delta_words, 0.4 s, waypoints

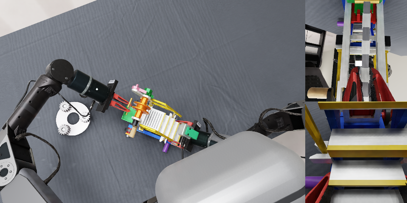R 86 875 92, -80 51 32, 37 0 93, 71. L -85 735 160, 75 60 -29, 37 0 93, 9. Camera 923, 0 97 23, 100 0 0

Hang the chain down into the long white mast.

R right 0 close 40 L right 2 down 3 near 1 tipaway 0 close 9
